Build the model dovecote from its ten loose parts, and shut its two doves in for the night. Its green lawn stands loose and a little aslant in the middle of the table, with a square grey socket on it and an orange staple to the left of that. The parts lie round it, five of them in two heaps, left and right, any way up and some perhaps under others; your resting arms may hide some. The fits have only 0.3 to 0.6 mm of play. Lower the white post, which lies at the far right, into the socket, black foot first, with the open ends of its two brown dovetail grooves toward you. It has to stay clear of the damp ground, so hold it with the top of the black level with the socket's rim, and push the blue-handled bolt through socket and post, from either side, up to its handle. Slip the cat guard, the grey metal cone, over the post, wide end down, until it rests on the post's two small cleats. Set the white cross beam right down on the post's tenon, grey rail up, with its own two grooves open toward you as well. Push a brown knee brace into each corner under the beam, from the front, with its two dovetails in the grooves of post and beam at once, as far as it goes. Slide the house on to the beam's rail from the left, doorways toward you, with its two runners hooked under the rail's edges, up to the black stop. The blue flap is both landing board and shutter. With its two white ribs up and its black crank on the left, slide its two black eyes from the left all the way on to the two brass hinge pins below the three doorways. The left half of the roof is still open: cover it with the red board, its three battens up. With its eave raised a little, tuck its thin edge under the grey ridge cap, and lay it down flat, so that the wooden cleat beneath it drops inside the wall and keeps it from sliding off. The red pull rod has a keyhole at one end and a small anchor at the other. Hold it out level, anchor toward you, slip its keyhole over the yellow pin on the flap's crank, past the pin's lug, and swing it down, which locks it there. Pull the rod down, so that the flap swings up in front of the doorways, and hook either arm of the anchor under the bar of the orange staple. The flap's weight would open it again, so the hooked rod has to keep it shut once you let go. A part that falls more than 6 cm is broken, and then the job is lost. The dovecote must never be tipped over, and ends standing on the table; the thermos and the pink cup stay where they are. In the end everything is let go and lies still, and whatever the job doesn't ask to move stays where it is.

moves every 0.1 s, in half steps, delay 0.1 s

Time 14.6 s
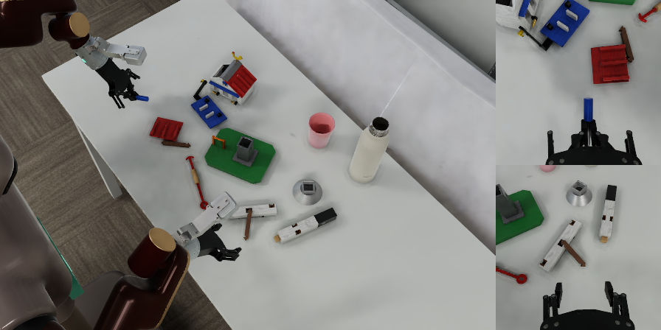C561 R483785363552575541562501421066e415770274 L419794467546588485468501405005e323708442

L489528517498506499495
L493520512
L495518509500502500495
L498518503
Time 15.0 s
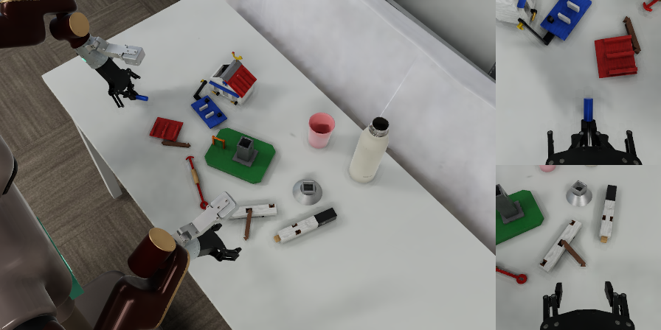C561 R483785363552575541562501421066e415770274 L418798471546587484465501406005e324709442

L498518503498502499495
L498516503
L497516500
L500516497
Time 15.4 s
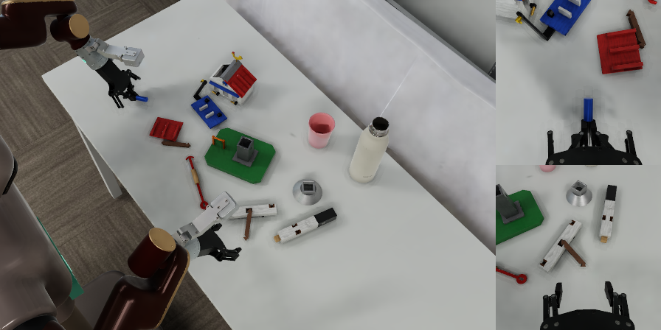C561 R483785363552575541562501421066e415770274 L417801472546587483465501406005e325710442

L502510497
L502506497
L502502497
hold
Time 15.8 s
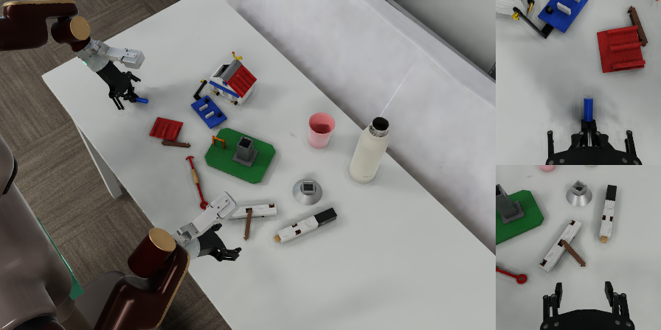C561 R483785363552575541562501421066e415770274 L417802471546587483465501406005e326710442

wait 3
L501500498500502500514
L500498500500502500514
L497496500500500500511
L498496503
L498496503
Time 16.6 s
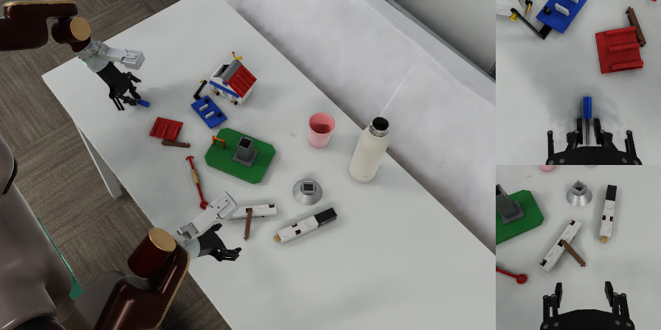C561 R483785363552575541562501421066e416770274 L417802471546587483464500407018e326710442

hold
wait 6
R523508506503506492480 L494490501
R548516510508512486480 L489480504
R560524512508512483487 L491476505502502501500
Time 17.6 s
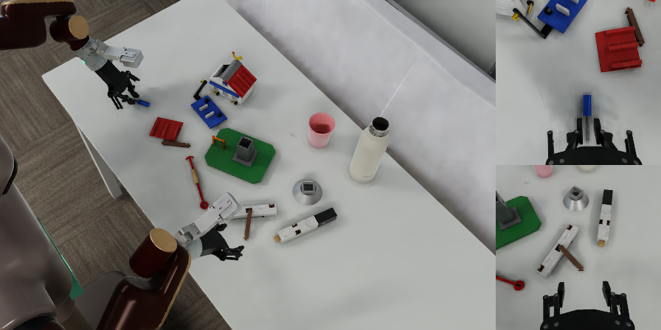C561 R489786364557571541558501418049e419769272 L415800472546587483464500407018e325710442

R563526514508512483500e556494478 L493478502502502504500
R553522514507510485500e544494486 L496482502
R554522512507510485500 L500484500504500508509
R560524514508512483500 L500486500506500512509
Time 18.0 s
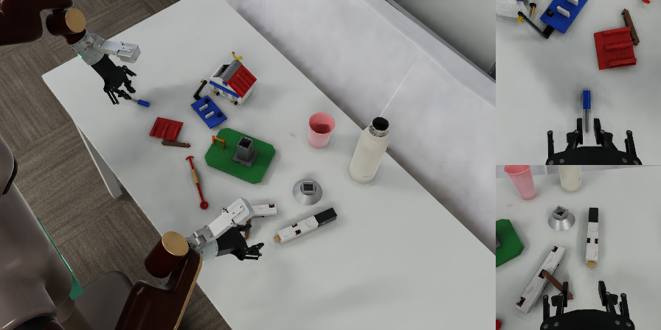C561 R501790367569560540550500414046e427769269 L413796473542589484464500407021e324708442

R554524509507510485500 L508486496505502509505
R545522510507510488500 L512494494506502515500
R544520509506510489500 L516496492507502521500
R531516509505506491500 L517496491506502515500
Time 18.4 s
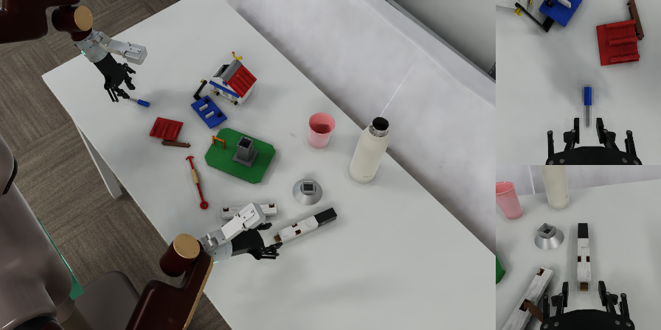C561 R512794368578550537543500410046e430768270 L415795472531594488464500407026e327708443

R513508506 L517498491508502519500
R500504503 L517502491510502529500
L528500487514502531500
L523500490512502530500
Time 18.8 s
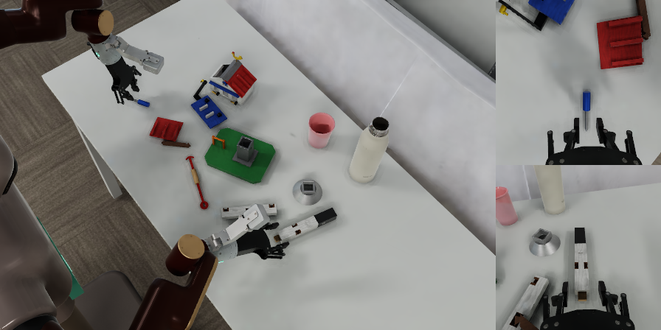C561 R514795369580548537542500409046e431769271 L418795471512599496464501407026e336708446

L516500492507502521500
L512500497508500516500
L511502499508500519500
L515502494506502518500
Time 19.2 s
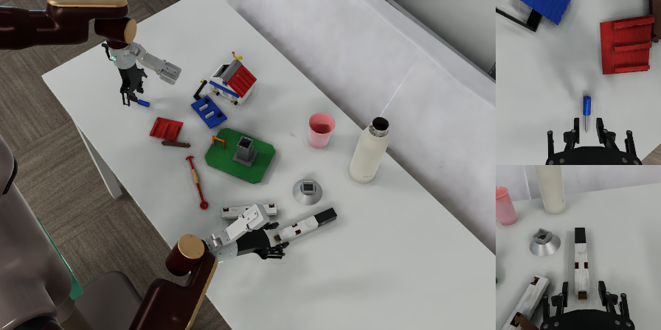C561 R514795369579548537542500409046e431769272 L420795469497600501463500407026e348707447

L512502497508502519500
L510502497509502520500
L508500499506502512500e544470499
Le518474499
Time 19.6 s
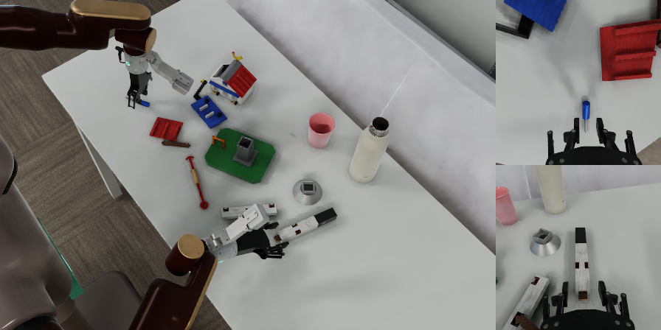C561 R514795369579548537542500409046e431769272 L423795468486599505462499407026e357705448

L498498509
hold
hold
hold
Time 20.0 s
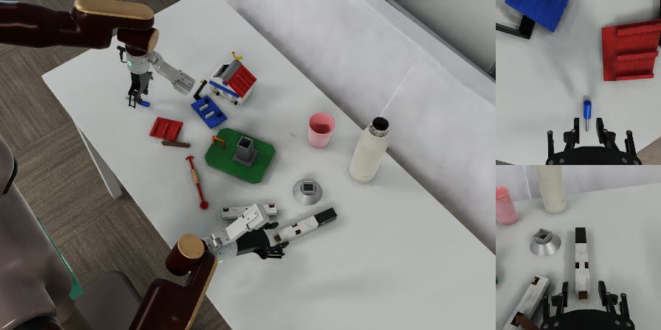C561 R514795369579548537542500409046e431769272 L422795469485599507462501407026e359703448

hold
hold
hold
hold
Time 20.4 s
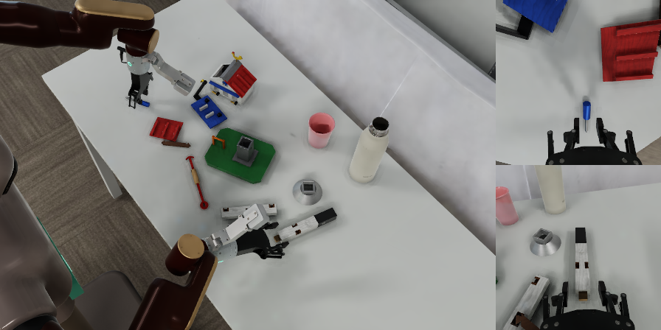C561 R514795369579548537542500409046e431769272 L422795469485599507462500407026e361703447

L503512500502498507500
L504520498506498512500
L502524497504500514500
L500518500503500510500e539488493
L497516500502500507500e527486495
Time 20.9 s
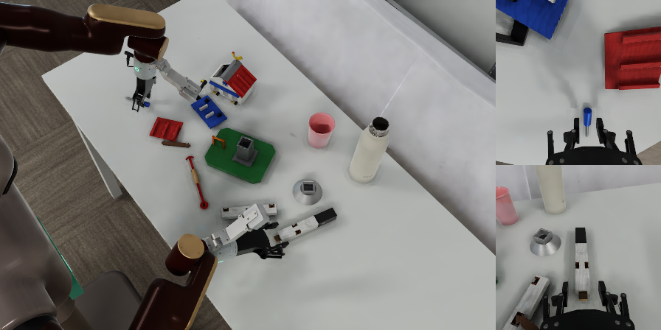C561 R514795369579548537542500409046e431769272 L423799468478597508463499407026e366703446

L494510508
L495514503
L497514500
L498510499500500500495
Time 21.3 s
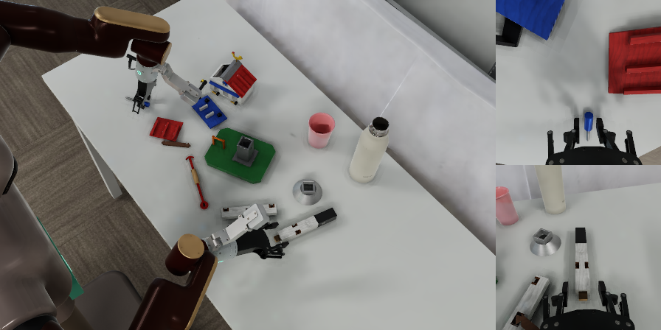C561 R514795369579548537542500409046e431769272 L423801469476597510462500407026e369702446

L498506499500500500495e510488497
L498504499500500500493e511484499
L498500506502500501495
L499502502500500500479
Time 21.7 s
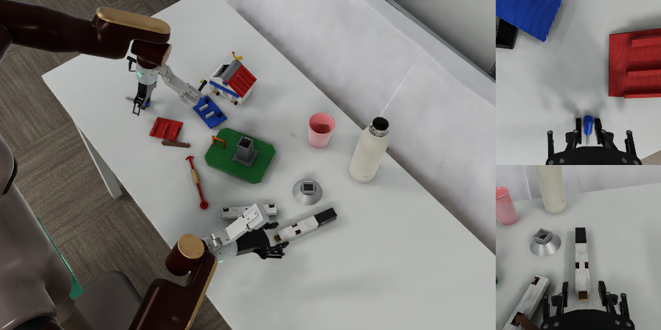C561 R514795369579548537542500409046e431769272 L423802469476597510463500407018e370701446

L498502499500500500481
L498500499499500502488
L498500499499500502488
L498500499500500500488
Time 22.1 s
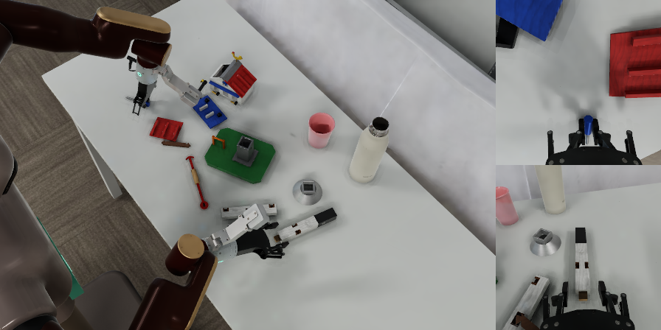C561 R514795369579548537542500409046e431769272 L423802469476597510463500407012e370701446

hold
hold
hold
hold
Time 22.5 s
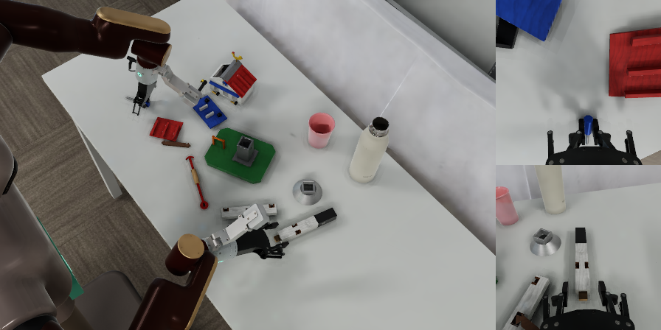C561 R514795369579548537542500409046e432769272 L423802469476597510462500407012e370701446

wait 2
R506508505 L500488500
R512514507 L500476500
R511512506 L502478504
R512508504 L500484503
R512508507 L499486502
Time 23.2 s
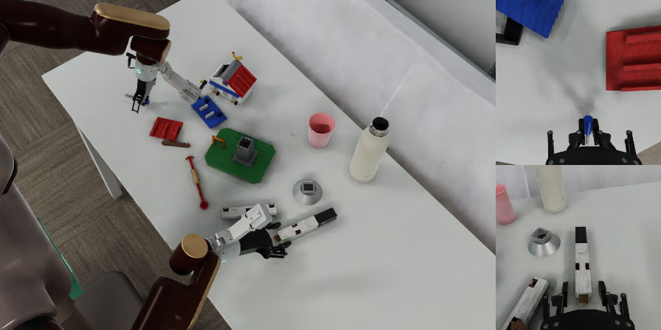C561 R516797370579548537542500409046e433769273 L423799469476597509463500407012e370698446

R513510506 L500484503e507474498
R510508503 L500486503e508472496
R510506503 L501490506
R511506506
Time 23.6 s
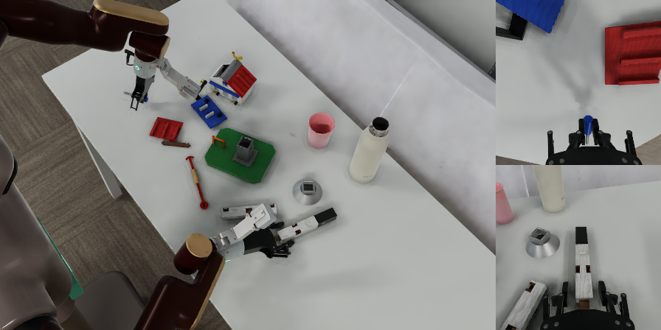C561 R518799371579548537542500409046e434769274 L422796469476597509463500407012e370695446

R509504505
R506502502502500501486
R504500501502500501486
R504500498500502500487
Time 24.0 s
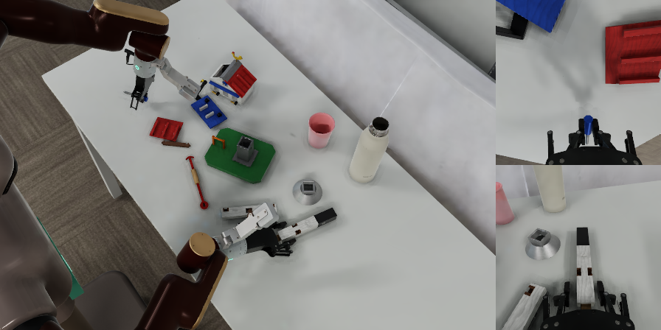C561 R519800372579548538543500410034e434769275 L422796469476597510463500407012e370695445

R504500498500502500494
R503500500500500500468 Le507490498
R503498500500500500470 Le507490498
R502498497500500500476
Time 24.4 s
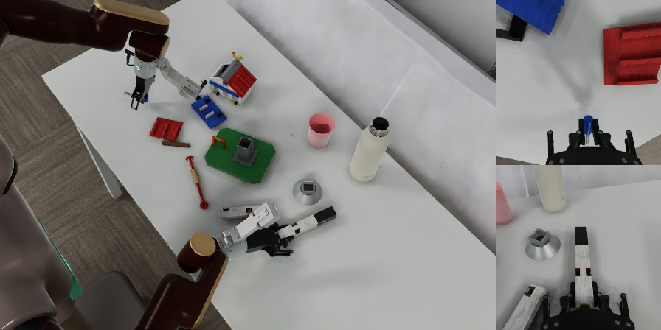C561 R519800372579549537543500410024e434769275 L423796469476597510463500407012e371694445

R502500497500500500476
R501500498500500500476
hold
hold
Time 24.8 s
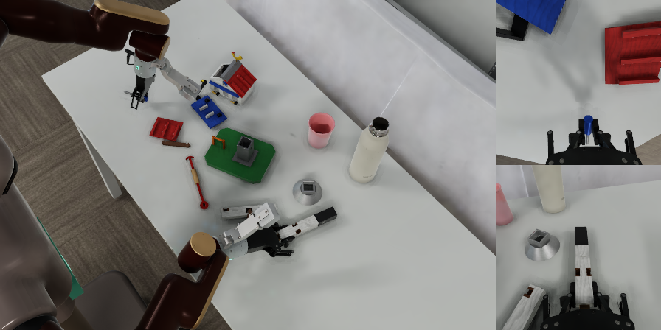C561 R519800372579548537542501409024e435769275 L422796469476597510463500407012e371694445

hold
hold
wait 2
R500488500 L503500490498490496490
R500474500 L503498480496478492490
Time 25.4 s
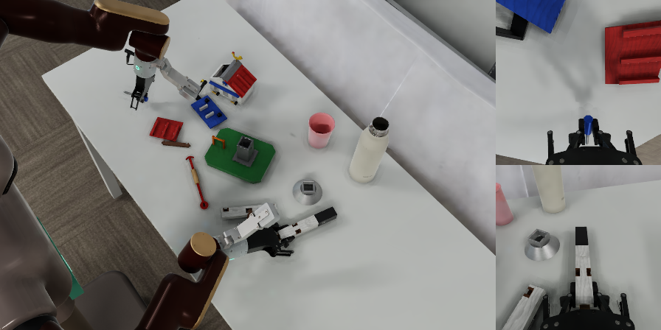C561 R519799372579549537543500410024e435768275 L423796468477597509465500406012e370694446

R499464504494496498490 L500498472495472491490
R498460509489490494490 L499498469494468488490
R496458515485484493490 L502498466493466487490
R492460519479480491490 L500496467494466488490
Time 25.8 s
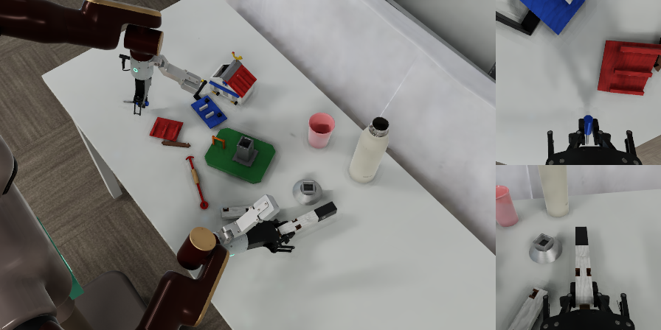C561 R519793373577550538548492413024e438768275 L424796461484599499488497401012e364695447

R491460524476476489490 L498492473497466488490
R490460525473474489490 L495494473496464486490
R490460525473474489490 L497496472494464488490
R492460527474474487490 L500494467494466488490e466490501
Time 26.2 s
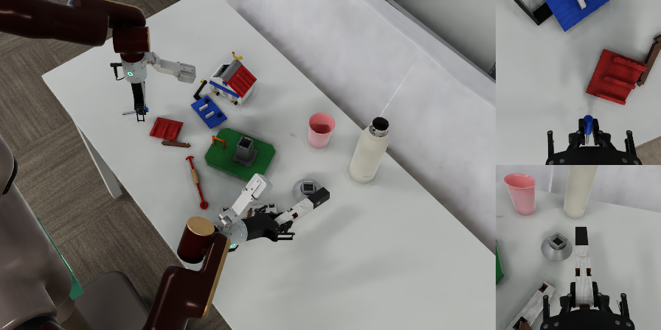C561 R516786377573554542562473426024e446765275 L424794456495600494515495401012e358692447

R493462525474474487490 L502496466493468487490e470480499
R491460524473474489490 L498494473496470489490
R491458524473474489490 L500496474494468488490
R492458527474474487490 L505496474493466487490
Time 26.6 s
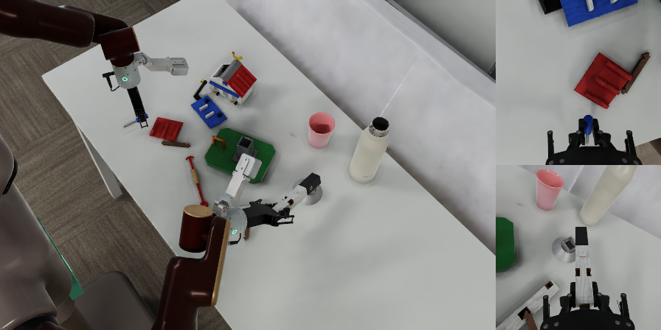C561 R514780381569558544571455446024e458759277 L426793449507599489537487408012e351690447

R493460525474474487490 L509496476494464488490
R491462524472474488490e615400509 L513496477494466488490
R497458523471474485490 L519494479493466487490e454542500
R503454522474474482490 L519496482493464487490e431602494
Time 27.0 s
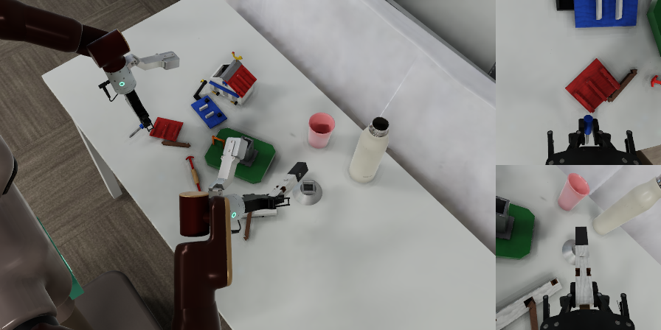C561 R511774386564563544577443471024e474744280 L429792446519598490558480421013e344695447

R501460521475472483490 L523498477491464485490
R499464520475472483490e560380524 L523496477491460485490e440642470
R499468520475472483490e547384524 L522494479490454484490e452652454
R501468521478470483490 L521494483488448483490e458618456
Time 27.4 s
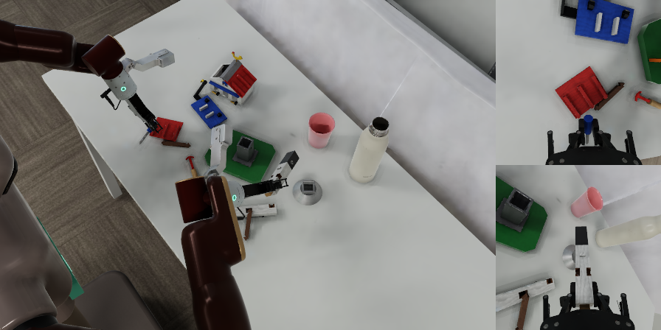C561 R509769390560565546574433498024e488721284 L434791442530595491569472434013e335714444

R502470520478470483490 L518496484488444483490e462580465
R499474517478470483490 L516498482490452484490e473542476
R497472520480468484490e508388529 L519496479491462485490
R495474522478468485490e500384533 L522494479493466487490
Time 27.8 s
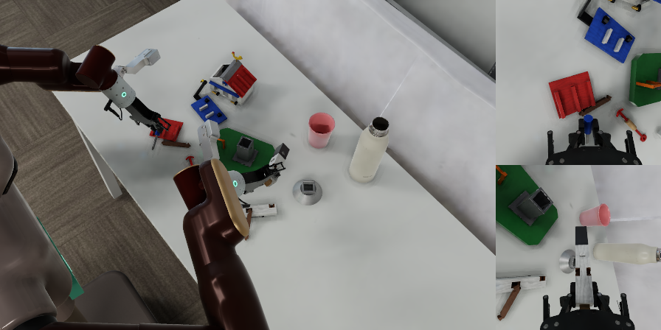C561 R507765394555568549566429525024e491702289 L439790439543590498584459464013e330727439

R504468521479470481490 L522496479493466487490
R501470521479470481490 L525496479494466485490e498540480
R498474519480470484490 L525496481496466486490e501550476
R499474520480470484490 L525496479493466487490
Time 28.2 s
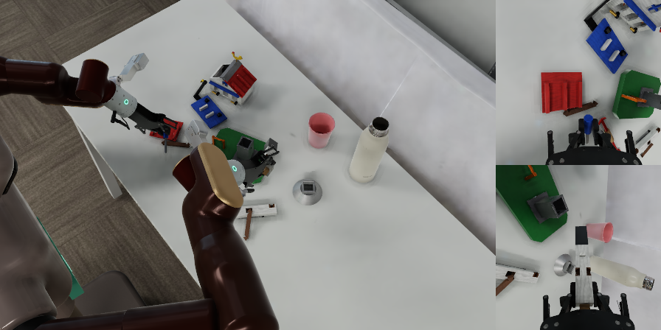C561 R505760398550570551550429549024e489683295 L444789436551585507586449489013e330732436

R499476520478470485490e471422533 L527496485493466487490
R499474520480470484490e470430532 L531496489494466485490
R502472520479470481490 L537494491494466485490e529562464
R498476519478470483490 L542496492493468487490e536568457
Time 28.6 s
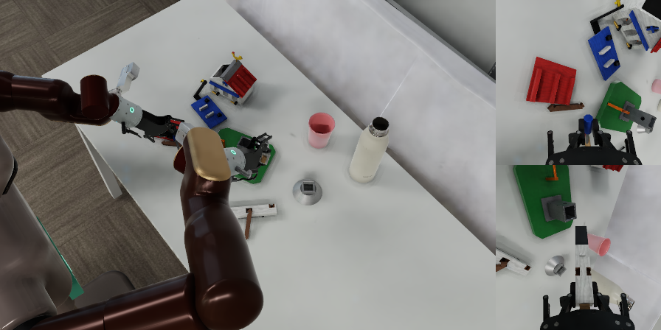C561 R503757402545573551530434569024e484670300 L450788434557580518580441513012e335741432

R498474522478470485490 L541498494493466487490
R499474520478470485490 L539498503494466488490
R502474520480470484490e486484514 L540498498493468487490
R499476520481470485490e491492511 L543496501493466487490
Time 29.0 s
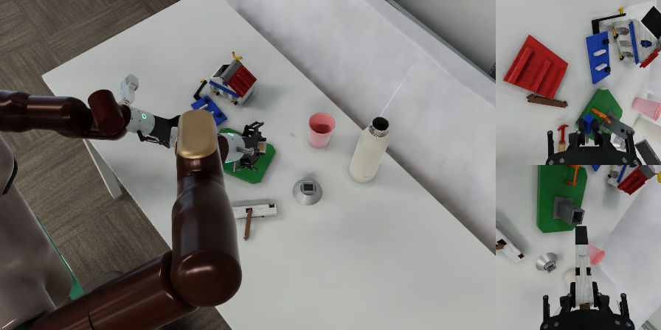C561 R502752406541577548505445584024e478662305 L459787434559576529567435535012e344751425

R494482523484470488490 L543496501494466488490
R493482525484468485490 L546496500496466486490
R497486520484468485490 L543498501496466486490
R497486520486468486490e499504507 L543498501494466488490
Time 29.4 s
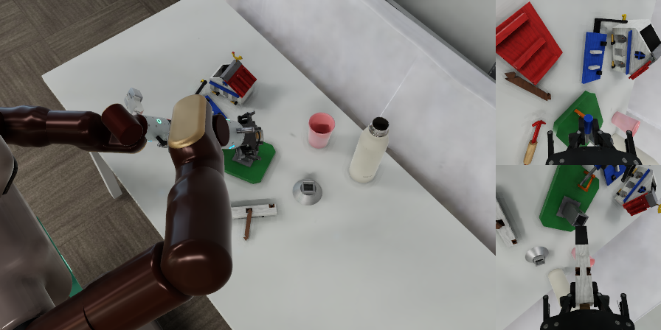C561 R499749411536580548480456588024e476661308 L468786434557571541549431553012e355757418

R498490519487468484490e506512505 L537500501496470489490
R493494522489468488490 L533502500496476489490e546528442
R493494522489466488490 L522510502497482495490e530530440
R493492522488466486490 L510518500497488498490
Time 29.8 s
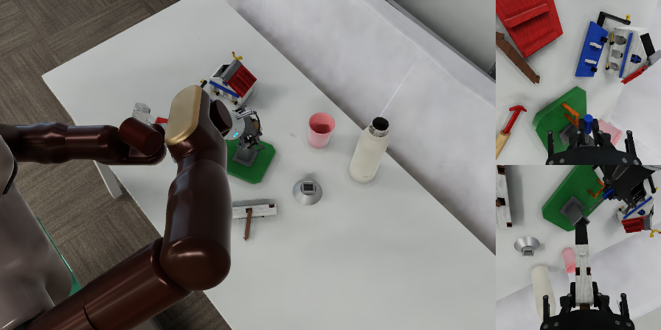C561 R498748415532581549455468583024e476661310 L475786434554568549533429562013e364762410

R497492520488468486490e501508511 L503512502498494499490
R495492522488466486490e504514511 L499506502
R493494522489466488490 Le501516463
R493494522487466487490 Le502518456
